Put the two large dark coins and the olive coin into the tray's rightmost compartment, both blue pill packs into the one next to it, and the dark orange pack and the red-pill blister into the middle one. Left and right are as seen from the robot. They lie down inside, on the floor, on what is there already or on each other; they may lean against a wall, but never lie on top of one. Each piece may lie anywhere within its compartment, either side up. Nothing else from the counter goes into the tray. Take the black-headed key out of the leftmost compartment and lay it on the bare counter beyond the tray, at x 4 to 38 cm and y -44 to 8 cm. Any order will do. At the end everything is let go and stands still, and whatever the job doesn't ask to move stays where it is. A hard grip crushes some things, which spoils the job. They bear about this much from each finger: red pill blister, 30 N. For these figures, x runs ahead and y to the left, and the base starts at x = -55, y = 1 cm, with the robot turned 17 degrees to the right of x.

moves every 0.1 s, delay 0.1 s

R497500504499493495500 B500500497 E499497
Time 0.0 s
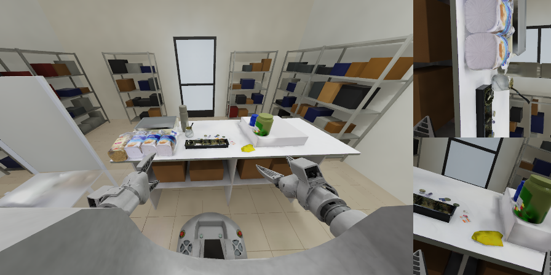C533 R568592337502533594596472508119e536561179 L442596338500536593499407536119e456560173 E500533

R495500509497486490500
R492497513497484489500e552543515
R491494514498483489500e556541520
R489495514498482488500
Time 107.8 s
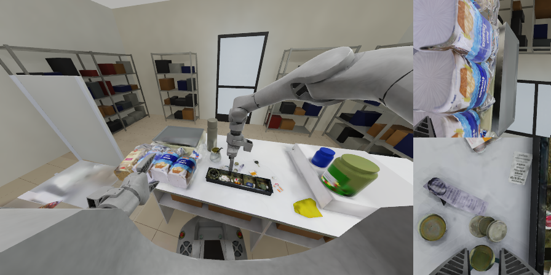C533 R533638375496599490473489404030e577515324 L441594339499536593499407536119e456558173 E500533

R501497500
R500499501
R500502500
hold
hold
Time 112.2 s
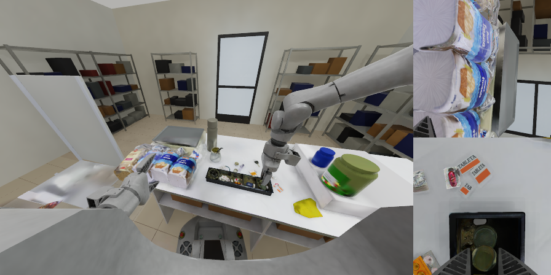C533 R569629344497600497471497404024e616499297 L441594339499536593499407536119e456558173 E500533

R502507497
R500506501
R500507500
R500507501
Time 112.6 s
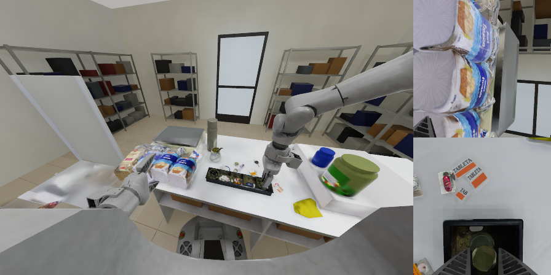C533 R570631343497600498471497404024e617500296 L441594339499536593499407536119e456558173 E500533

R500507501
R500507501
R500505502501499500514
R500503502501499500506
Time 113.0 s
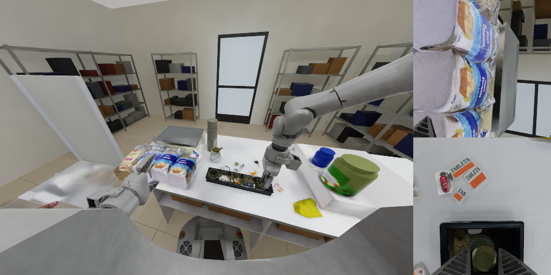C533 R570633343497600498471497404026e617501296 L441594339499536593499407536119e456558173 E500533

R500502501
hold
hold
hold
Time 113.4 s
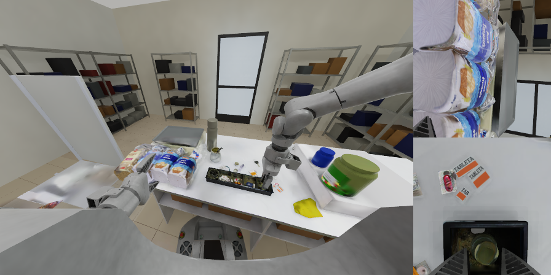C533 R570633343497600498471498404031e617501296 L441594339499536593499407536119e456558173 E500533

hold
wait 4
R500491500
R500483500
R501469502
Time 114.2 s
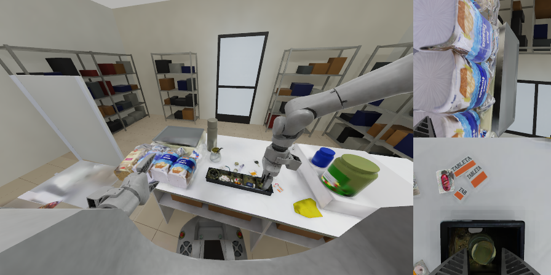C533 R570632342497600498472497404031e617500296 L441594339499536593499407536119e456558173 E500533

R501459502
R501454504
R501454503
R501472503
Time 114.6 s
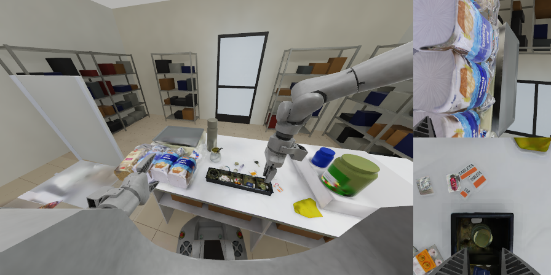C533 R570617342497600498472497404031e618493292 L441594339499536593499407536119e456558173 E500533

R502489503
R502497500
R501498500
hold
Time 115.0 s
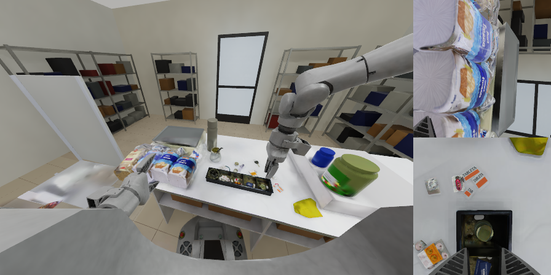C533 R570613343497600498472498404031e618490290 L441594339499536593499407536119e456558173 E500533

hold
hold
hold
hold
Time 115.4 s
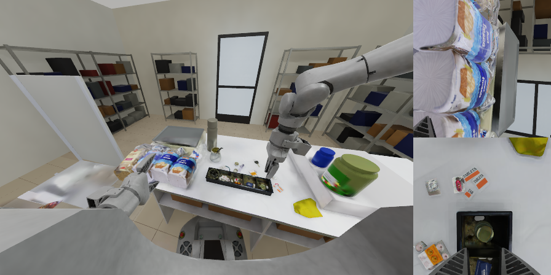C533 R570613343497600498472498404031e618490290 L441594339499536593499407536119e456558173 E500533

hold
hold
hold
hold
